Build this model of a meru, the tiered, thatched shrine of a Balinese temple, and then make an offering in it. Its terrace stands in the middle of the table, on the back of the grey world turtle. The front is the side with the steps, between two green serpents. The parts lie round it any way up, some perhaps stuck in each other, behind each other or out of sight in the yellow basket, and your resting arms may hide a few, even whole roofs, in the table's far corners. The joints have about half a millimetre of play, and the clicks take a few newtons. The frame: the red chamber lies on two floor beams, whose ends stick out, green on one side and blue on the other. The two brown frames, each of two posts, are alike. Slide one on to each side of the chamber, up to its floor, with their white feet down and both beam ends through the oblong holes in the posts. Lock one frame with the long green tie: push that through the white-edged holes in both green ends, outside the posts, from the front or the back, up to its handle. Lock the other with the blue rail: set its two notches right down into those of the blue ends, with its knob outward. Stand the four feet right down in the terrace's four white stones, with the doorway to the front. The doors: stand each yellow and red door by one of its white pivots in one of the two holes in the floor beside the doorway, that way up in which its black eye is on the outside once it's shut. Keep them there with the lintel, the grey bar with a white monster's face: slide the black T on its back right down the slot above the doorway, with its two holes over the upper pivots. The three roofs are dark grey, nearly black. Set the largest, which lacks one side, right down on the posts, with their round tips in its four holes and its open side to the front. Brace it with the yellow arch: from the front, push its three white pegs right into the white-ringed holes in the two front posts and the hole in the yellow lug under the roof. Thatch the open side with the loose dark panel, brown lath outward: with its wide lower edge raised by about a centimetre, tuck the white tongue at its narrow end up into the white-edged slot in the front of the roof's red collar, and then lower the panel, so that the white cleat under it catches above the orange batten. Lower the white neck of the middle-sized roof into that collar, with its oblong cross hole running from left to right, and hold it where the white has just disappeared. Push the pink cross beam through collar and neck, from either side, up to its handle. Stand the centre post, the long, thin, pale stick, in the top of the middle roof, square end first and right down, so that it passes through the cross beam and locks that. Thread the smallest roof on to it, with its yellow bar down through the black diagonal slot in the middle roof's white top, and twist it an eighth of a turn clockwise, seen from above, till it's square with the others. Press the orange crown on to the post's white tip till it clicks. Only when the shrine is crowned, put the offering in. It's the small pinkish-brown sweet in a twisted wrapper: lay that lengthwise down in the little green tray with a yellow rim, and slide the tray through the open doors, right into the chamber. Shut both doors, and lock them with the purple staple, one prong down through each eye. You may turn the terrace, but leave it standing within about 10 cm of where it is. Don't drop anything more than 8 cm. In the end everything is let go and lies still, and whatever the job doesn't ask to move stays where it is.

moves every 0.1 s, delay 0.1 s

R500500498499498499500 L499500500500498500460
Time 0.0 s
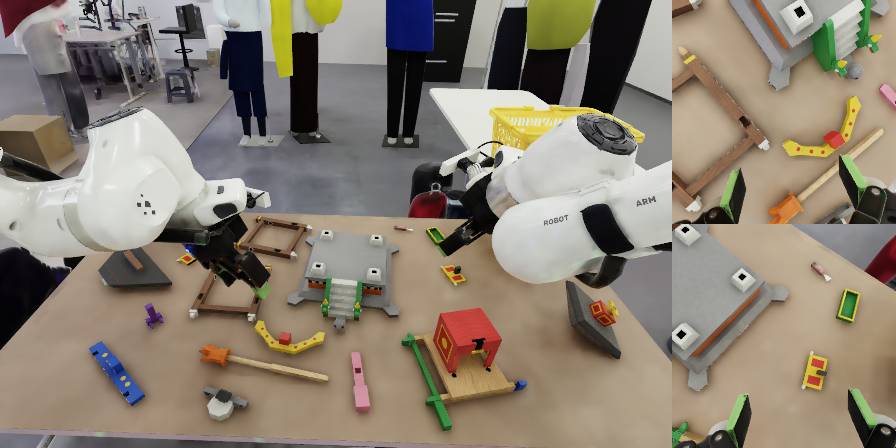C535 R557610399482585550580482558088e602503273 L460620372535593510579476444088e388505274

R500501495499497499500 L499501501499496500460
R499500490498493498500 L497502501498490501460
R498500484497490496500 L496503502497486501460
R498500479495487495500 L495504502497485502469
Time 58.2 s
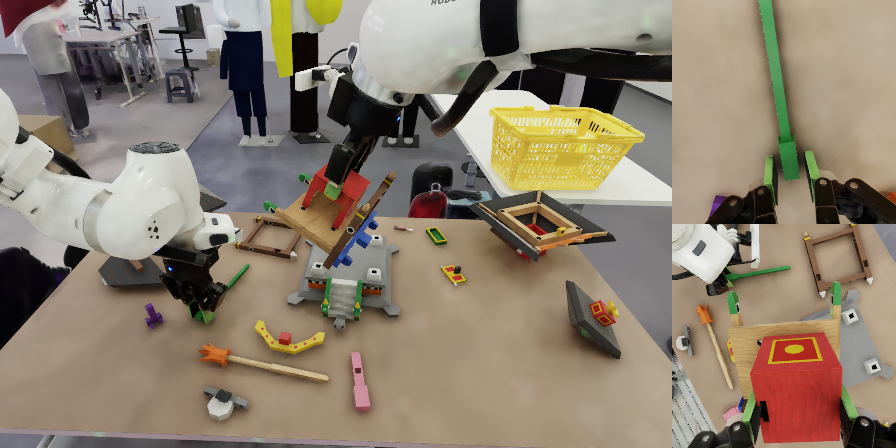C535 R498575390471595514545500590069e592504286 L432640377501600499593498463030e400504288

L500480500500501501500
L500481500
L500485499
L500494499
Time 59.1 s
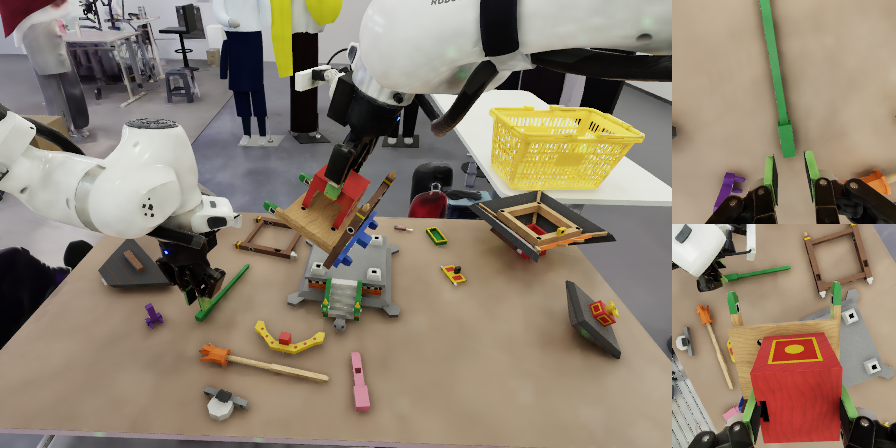C535 R498575390471595514545500590069e592504286 L432632377501600499592499462030e399504284

L512491518500498500500
L517488524
L516490521
L515491521
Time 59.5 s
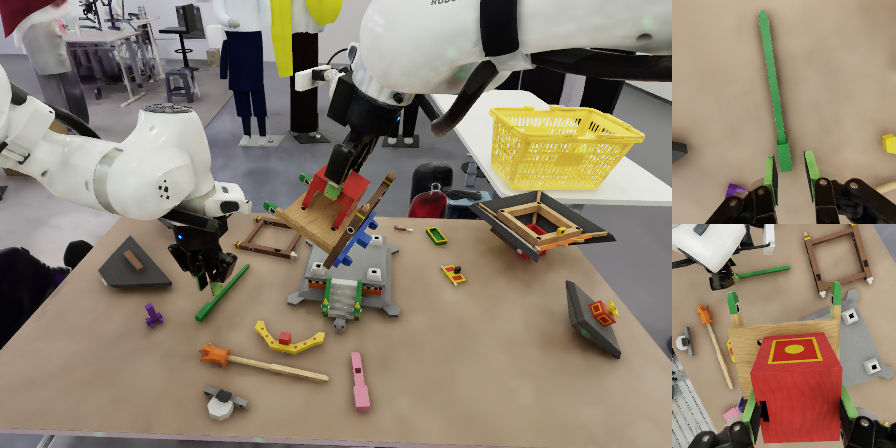C535 R498575390471595514545500590069e592504286 L437629384501600499593499463030e401504288

L516491524500498500500
L518491527
L518494527
L518494527500499501500
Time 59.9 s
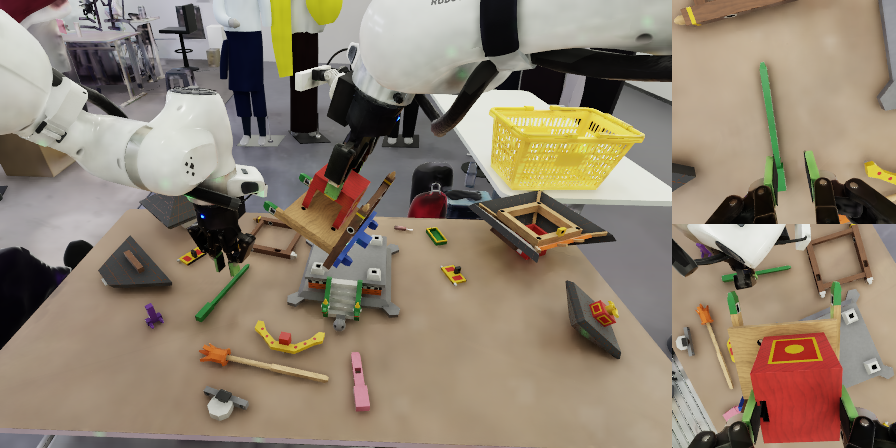C535 R498575390471595514545500590069e592504286 L445625395501600499594499465030e404506298

L520493529500498501500
L520496530
L520498530500498500500
L517499526
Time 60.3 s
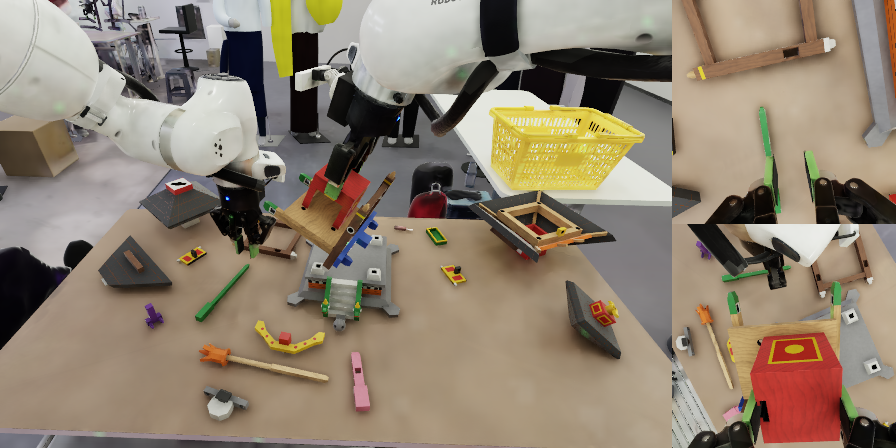C535 R498575390471595514545500590069e592504286 L453624408500600500595499468030e408509308

L518500525
L518501527500499500500
L520504531
L521506530500498500500
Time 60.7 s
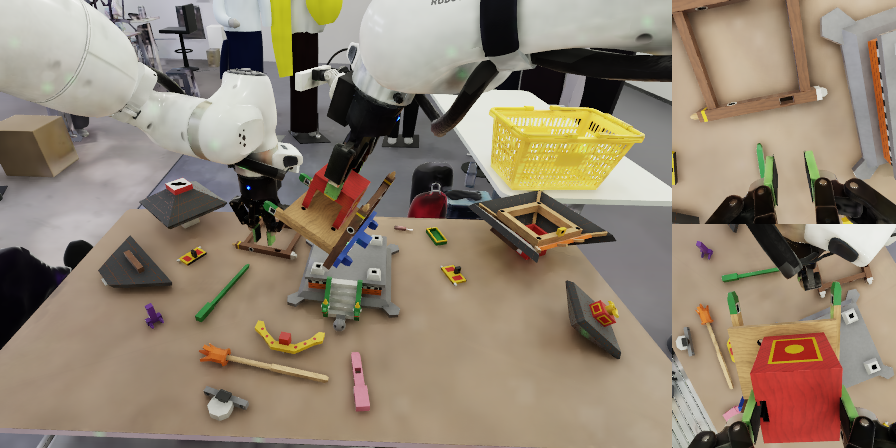C535 R498575390471595514545500590069e592504286 L460625419501600500595499469030e412515318

L520506529
L517505526500499501500
L514506522
L511505518500499500500
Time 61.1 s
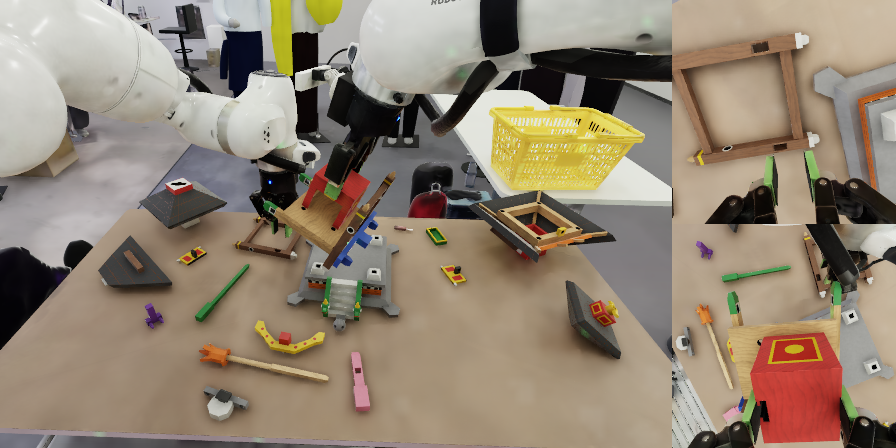C535 R498575390471595514545500590069e592504286 L468627429500600500596500471030e416521328

L509505514
L507503512
L507502509
L505502507500499500500
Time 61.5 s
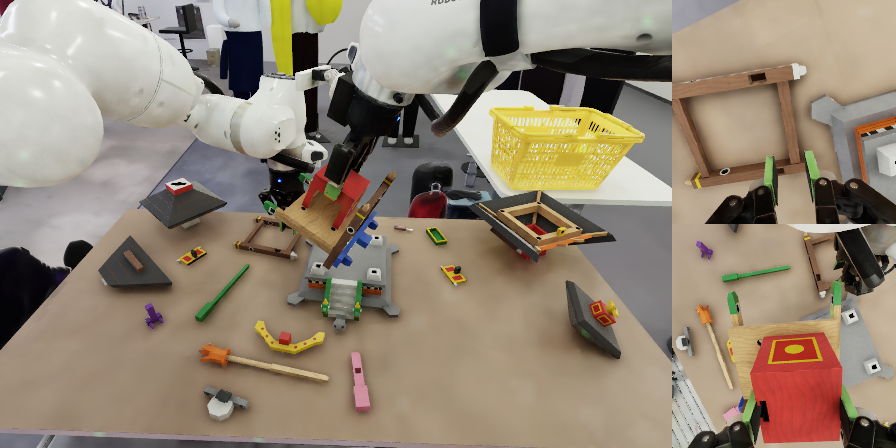C535 R498575390471595514545500590069e592504286 L471629434501600500596500471030e419526332

L502501505
L503501505
L504502505
L504503506
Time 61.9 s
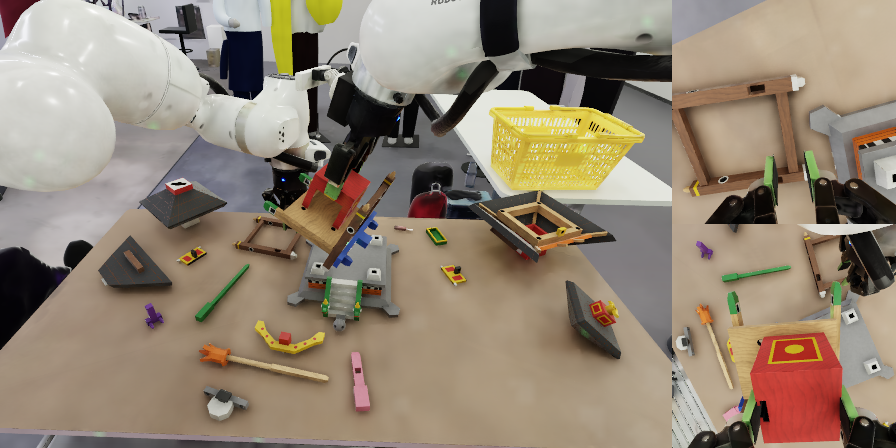C535 R498575390471595514545500590069e592504286 L472630436501600500596499472030e420528334

L503503506
L502500504
hold
hold
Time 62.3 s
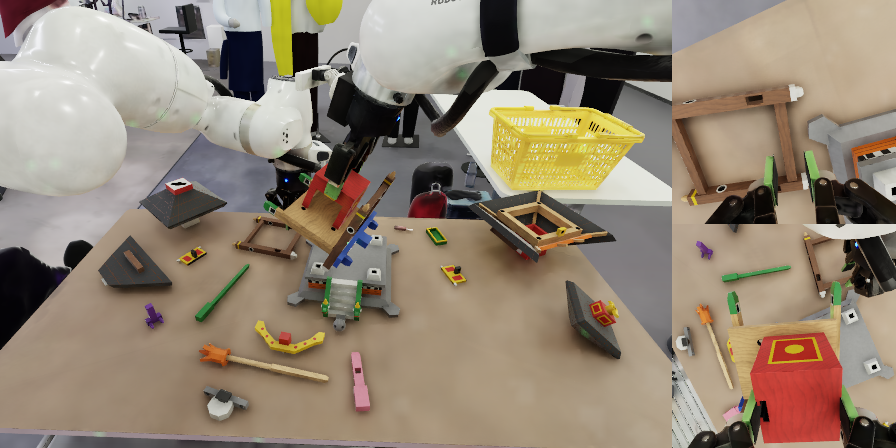C535 R498575390471595514545500590069e592504286 L473631438501600500596499472030e421530336

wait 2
L499503500
L499506500
L499513500500499500500
L500515501
L500514501
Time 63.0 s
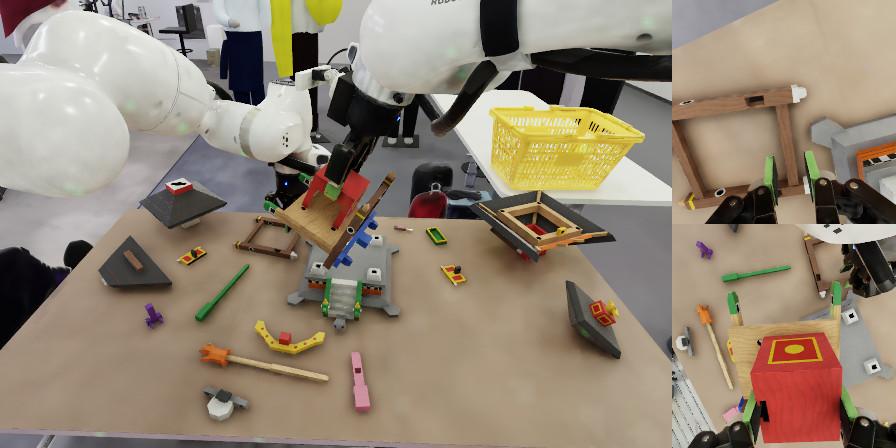C535 R498575390471595514545500590069e592504286 L473635438500600500596500473030e421530336

L500509501
L500506501
L500507501
L500508501
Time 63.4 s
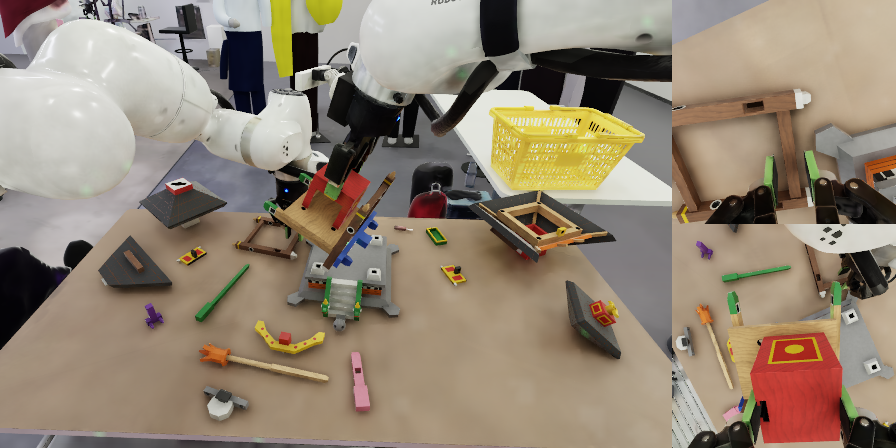C535 R498575390471595514545500590069e592504286 L473638438500600500596500473030e421531337

L500509500
L501505500
L501503501
L500502501
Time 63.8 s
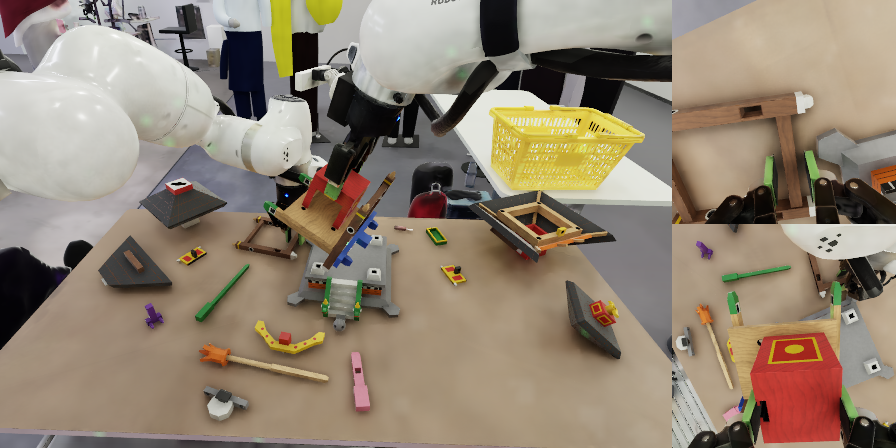C535 R498575390471595514545500590069e592504286 L473640438500600500596500473030e422532338

L500503501
L500502501
L501501501501500500470
L501500500501500500470
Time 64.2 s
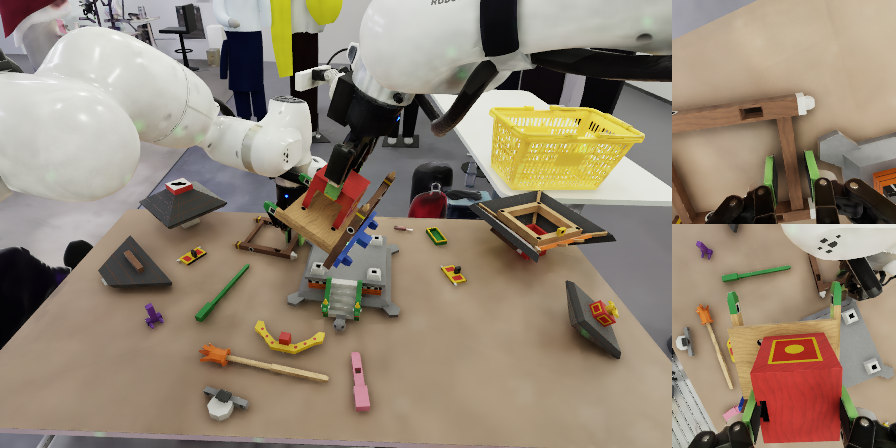C535 R498575390471595514545500590069e592504286 L473641438500600500596500473028e422532338

L500500500500500500473
L499500500500500500483
L499500500500500500488
L501500500500500500488
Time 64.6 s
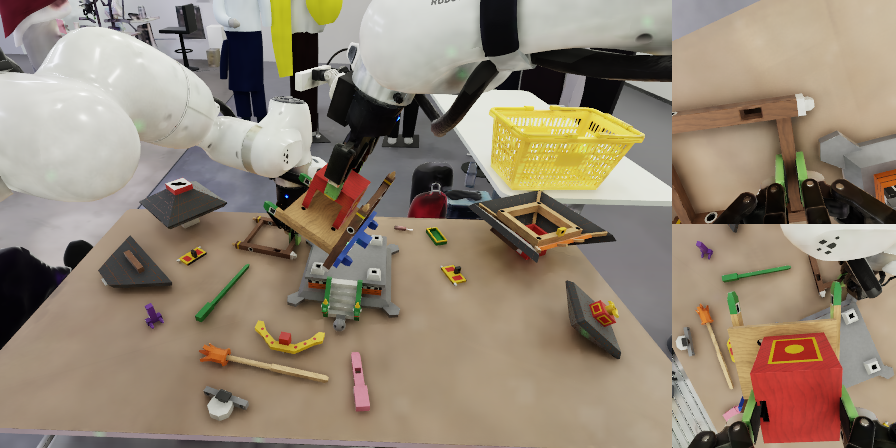C535 R498575390471595514545500590069e592504286 L472641438500600500596500473012e422532338

L501500500500500500488
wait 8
L500497500
L500494500
L500488499
L499483498
L497479495498496500490
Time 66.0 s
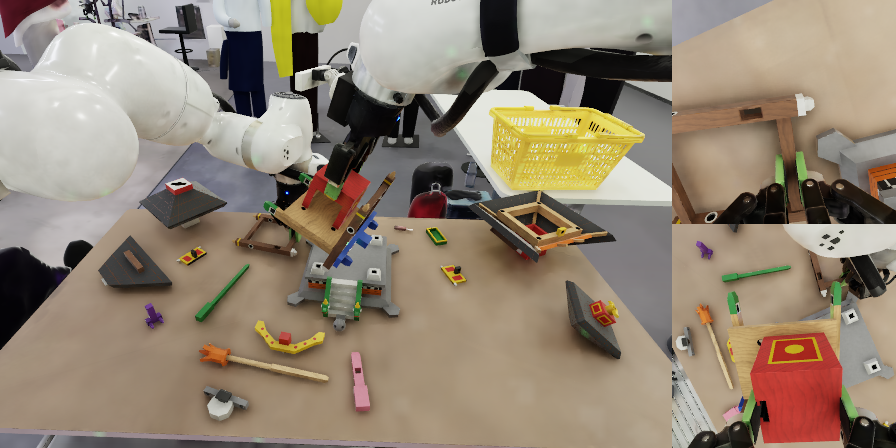C535 R498575390471595514545500590069e592504286 L473637438500600501596500473012e421531337

L495479492496493500490
L492480488495490500490
L490481486494487500490
L488481483492485500490
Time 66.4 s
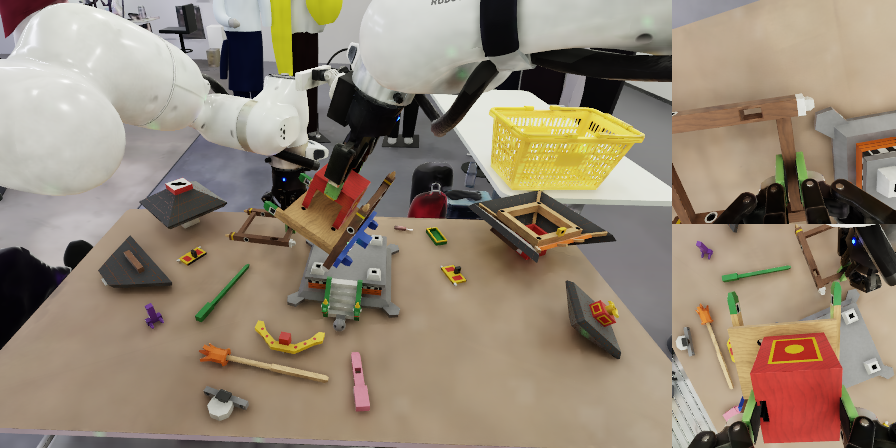C535 R498575390471595514545500590069e592504286 L470629434500600494599499488012e420528335

L488482482491484500490
L490483482491484500490
L491483482492484500490
L491484483492485500490
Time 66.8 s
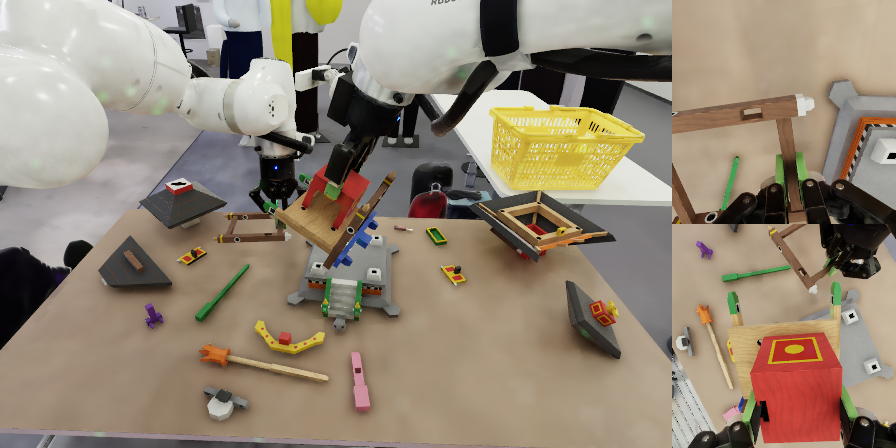C535 R498575390471595514545500590069e592504286 L465621427503598482599499513012e418525332

L490485483492485500490
L491487484491485500490
L493488485491485500490
L493488486491485500490
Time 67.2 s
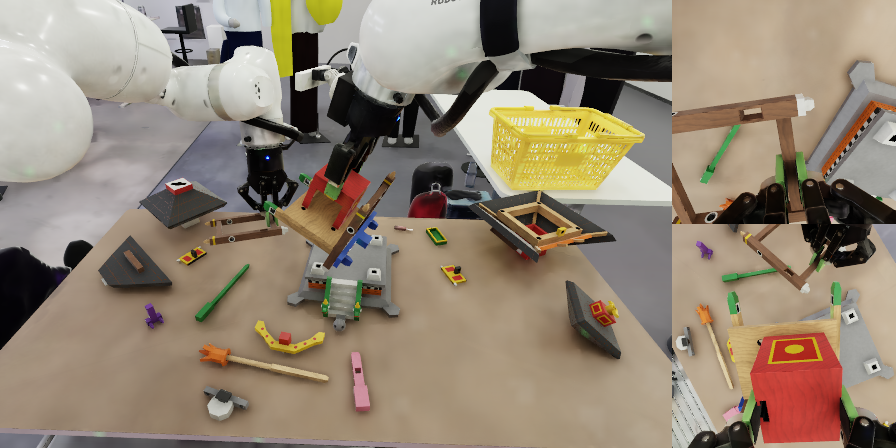C535 R498575390471595514545500590069e592504286 L461616420508595471594503535012e415523331

L493489486492485500490
L494489487492486500490
L495490488492487500490
L495491489492487500490
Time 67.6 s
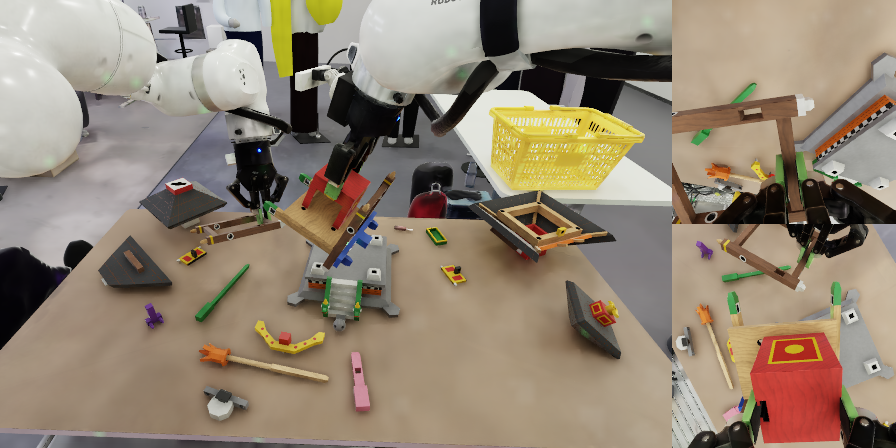C535 R498575390471595514545500590069e592504286 L459612415515591462584509553012e413522330

L494491489492486501490
L494490489491485501490
L495490489490485501490
L494491490490484500490
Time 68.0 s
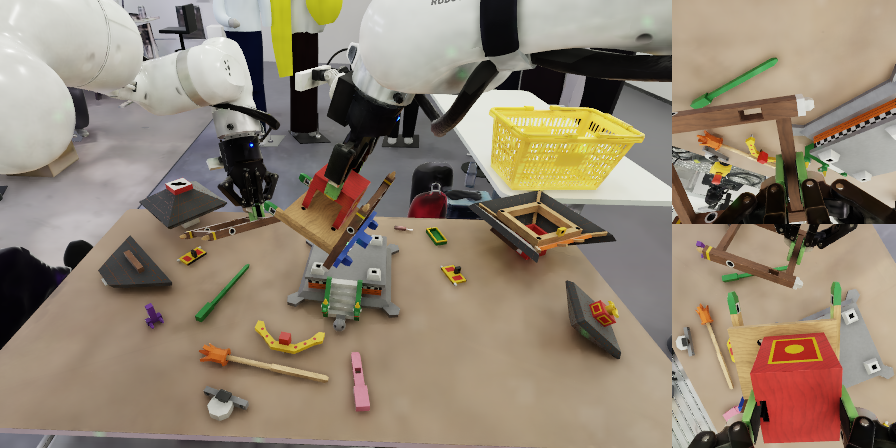C535 R498575390471595514545500590069e592504286 L456608411522586454570518569012e411522330

L494490491490484501490
L495490492490484501490
L497490492489485501490
L497491493489485501490
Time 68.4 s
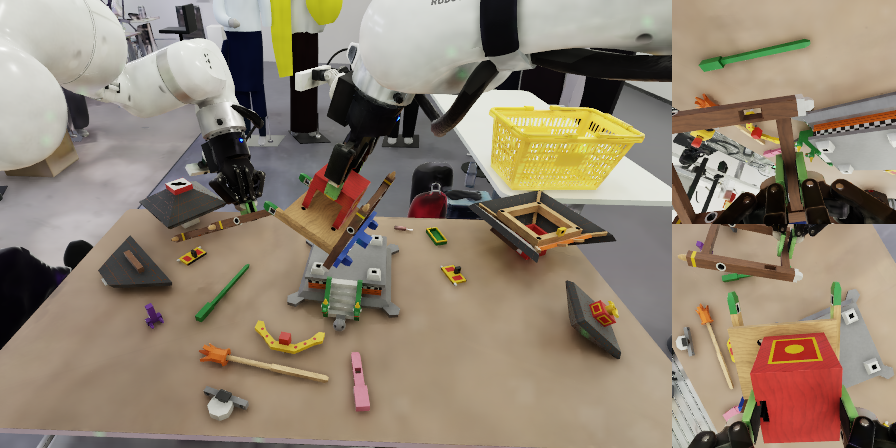C535 R498575390471595514545500590069e592504286 L454604408532579448552531580012e409522331

L496491494489485502490
L497491496489485502490
L498490495489485501490
L499491496489486501490
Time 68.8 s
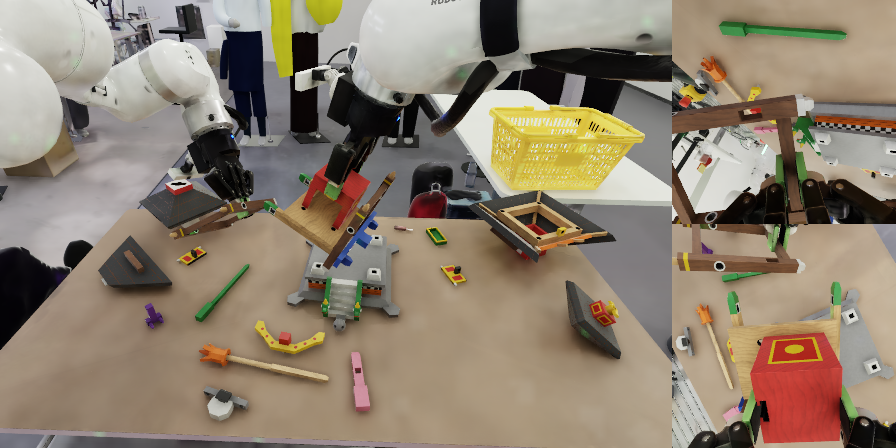C535 R498575390471595514545500590069e592504286 L453600406542572444532545583012e407522331

L499491496490487501490
L501491497489487502490
L501490497489486502490
L502490497488486502490
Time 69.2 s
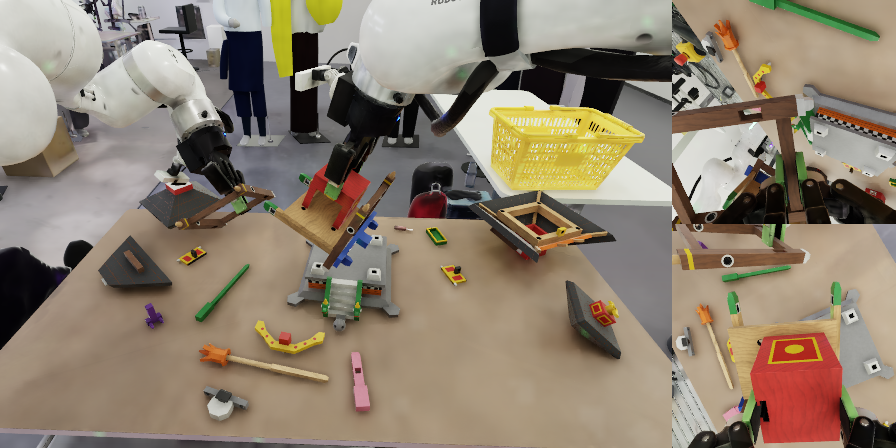C535 R498575390471595514545500590069e592504286 L452597405551564443514559579012e405521331

L503490497488485502490
L505489496488486502490
L506489496488486502490
L508489497488486502490
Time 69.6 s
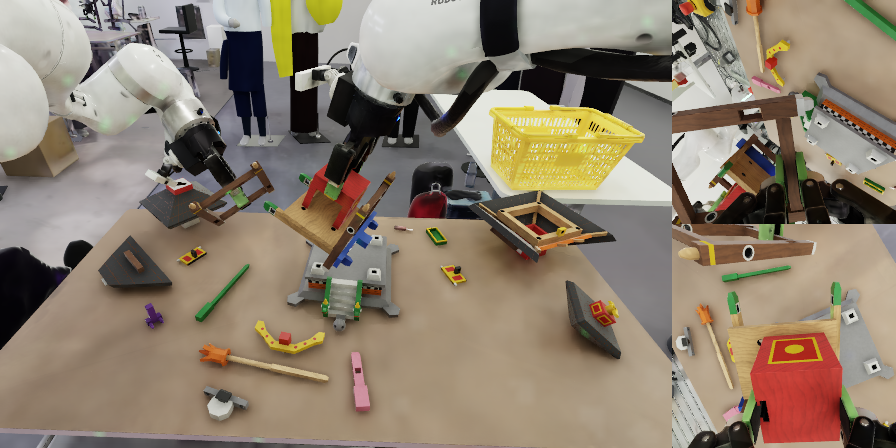C535 R498575390471595514545500590069e592504286 L454592404561556444496573568012e403521330

L509490498488486501490
L511491497488486502490
L512492497488486502490
L513493497489487502490
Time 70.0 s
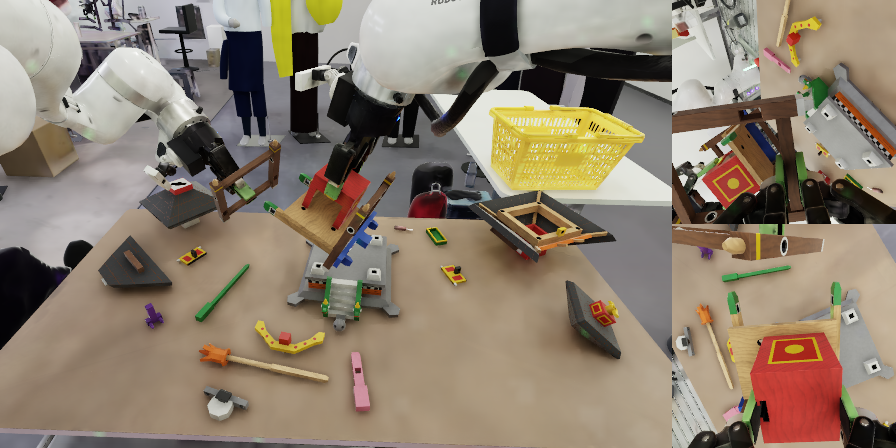C535 R498575390471595514545500590069e592504286 L458589404570548448481583552012e403519328

L513493497489488501490
L514494497489489502490
L513495497490490502490
L510497497493492501490
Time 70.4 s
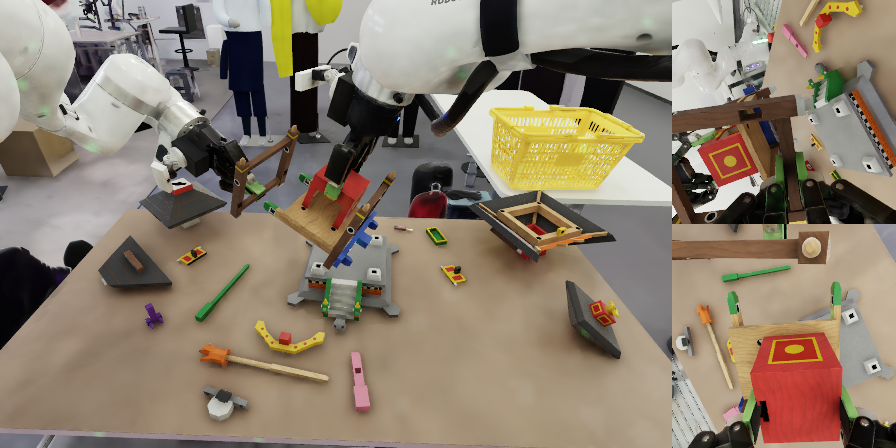C535 R498575390471595514545500590069e592504286 L463586403577543452472590534012e403517324

L508498498495493500490
L507499498495494501490
L508498498495494501490
L508498498495494501490
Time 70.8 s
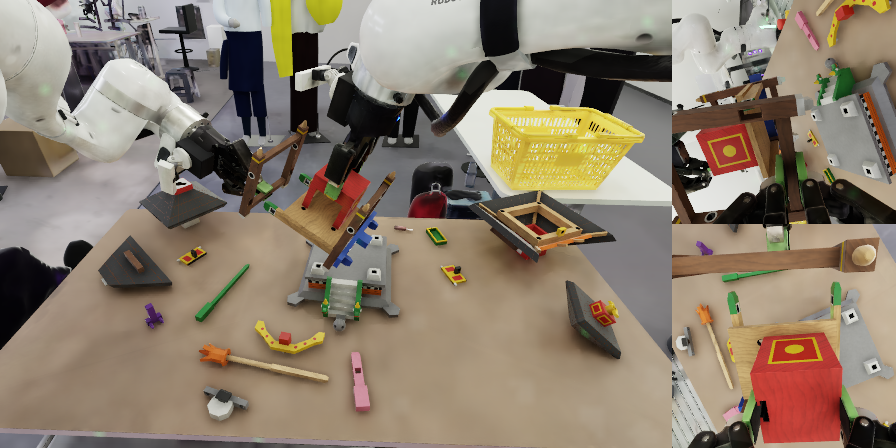C535 R498575390471595514545500590069e592504286 L467585402580540456468592524012e403515322

L506499498495495500490
L506499497496496500490
L504499499498497500490
L502499499
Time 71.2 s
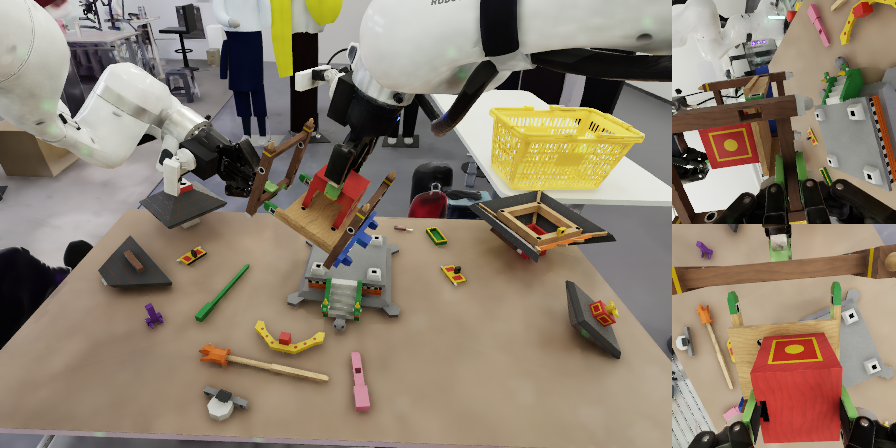C535 R498575390471595514545500590069e592504286 L469585402583538458466593517012e403514320

hold
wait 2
L501501499
L502502499
L505503497
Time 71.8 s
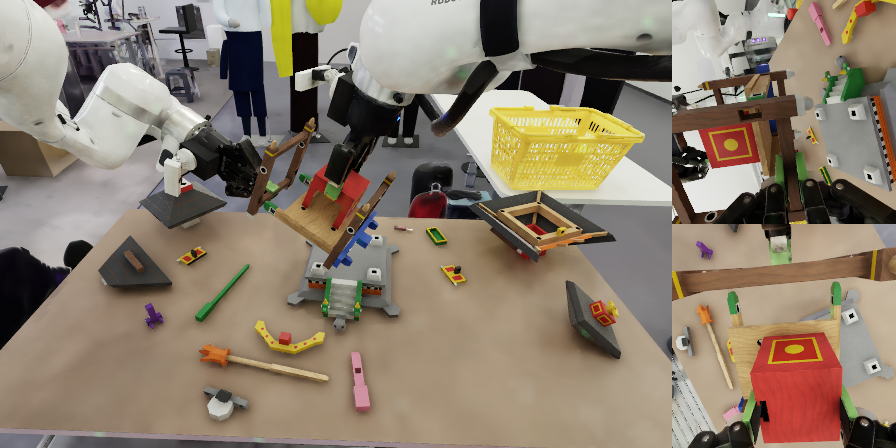C535 R498575390471595514545500590069e592504286 L469585402583538459466593517012e403514320

L506503497
L504502498
L503501498
L504501498
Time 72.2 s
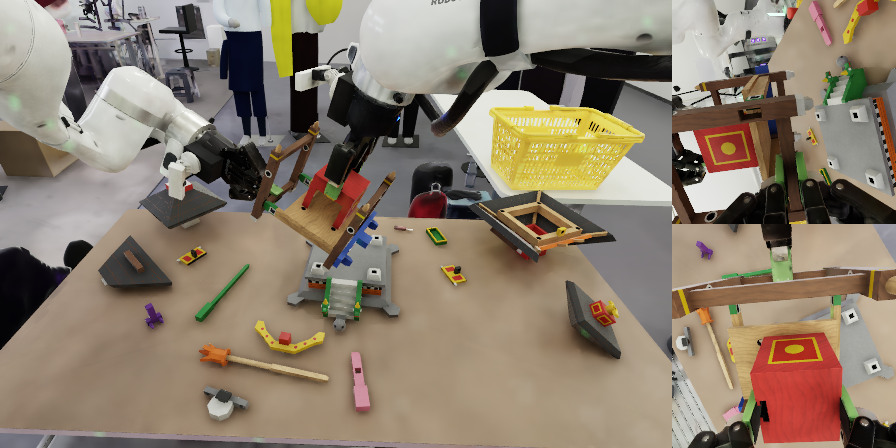C535 R498575390471595514545500590069e592504286 L471586401583538459466593517012e403514319

L506502497
L506503498
L503502498
L502501498
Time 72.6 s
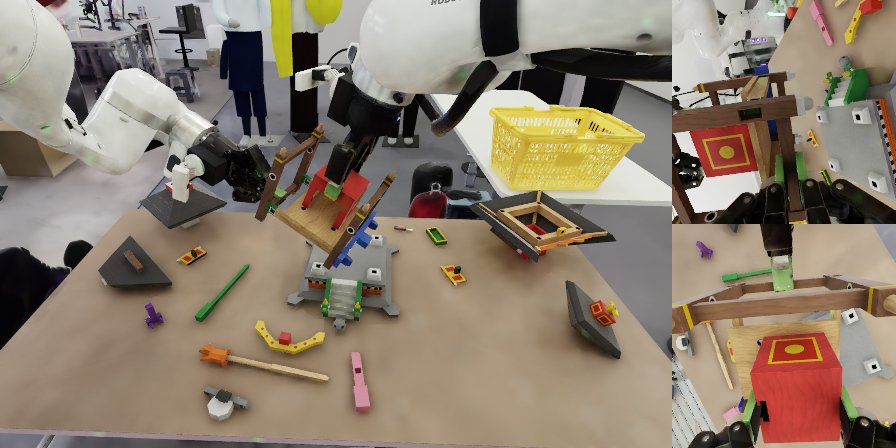C535 R498575390471595514545500590069e592504286 L472587400583538459466593517012e404513319

hold
hold
hold
hold
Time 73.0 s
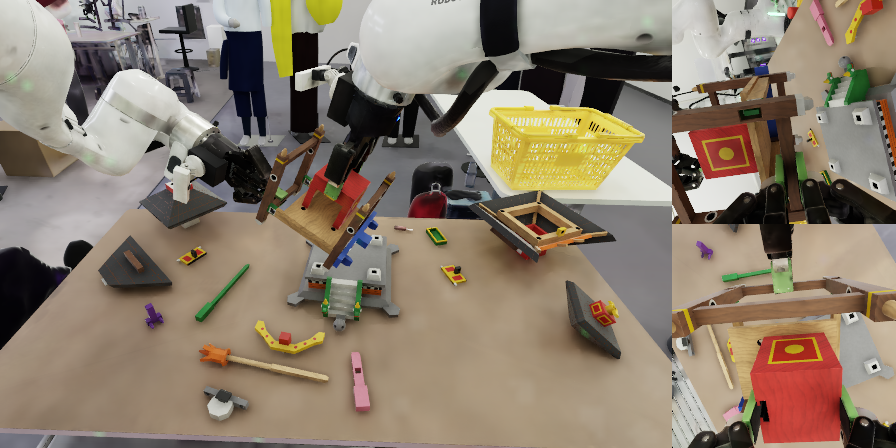C535 R498575390471595514545500590069e592504286 L473587399583538459466593517012e404513319

L502501500
L503501499
L505502498
L506503497
L508504496
L507504496
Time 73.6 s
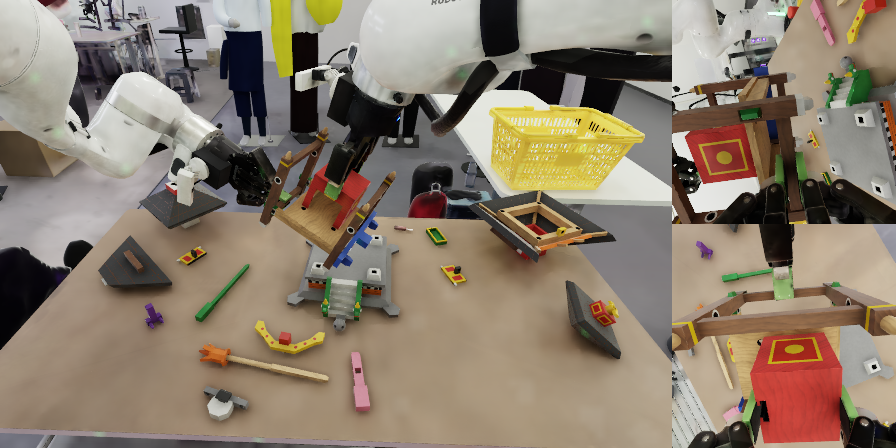C535 R498575390471595514545500590069e592504286 L475588398583538459466593517012e404513318

L506503497
L505502497
L506502497
L505502497
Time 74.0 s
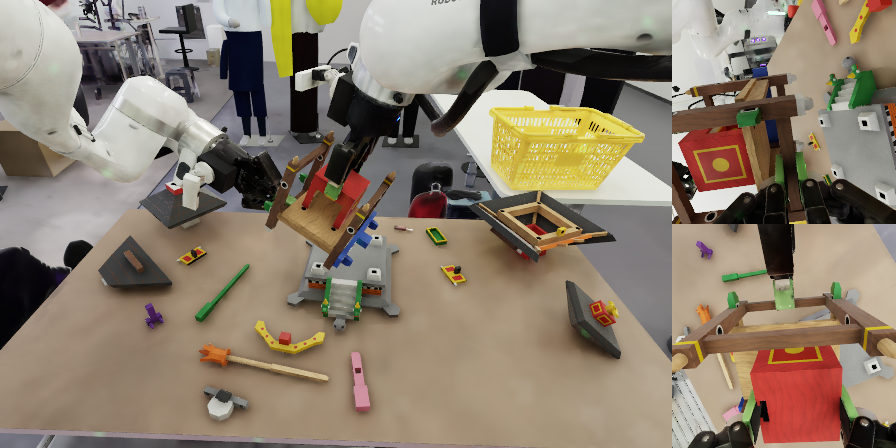C535 R498575390471595514545500590069e592504286 L478589397583538459466593517012e405513318

L503502498
L502501499
L502501499
hold
